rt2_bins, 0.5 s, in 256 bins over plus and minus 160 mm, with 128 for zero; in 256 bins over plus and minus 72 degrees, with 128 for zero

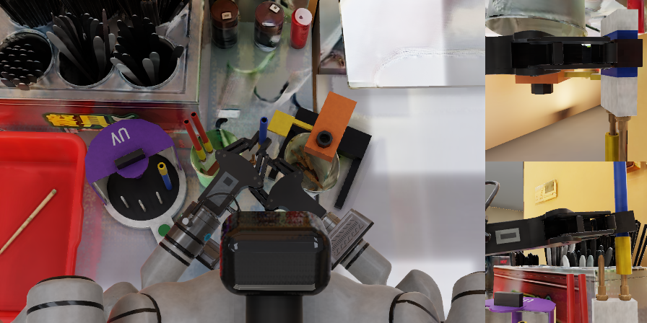R 289 6 161, 69 72 0, 72 -69 0, 37. L 299 7 274, 78 -61 13, 62 79 1, 11. Camera -62 38 1220, 33 0 -95, -1 -100 0

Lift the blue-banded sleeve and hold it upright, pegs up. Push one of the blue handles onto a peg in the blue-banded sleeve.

0 129 128 130 128 128 128 255 128 128 119 128 128 128 255
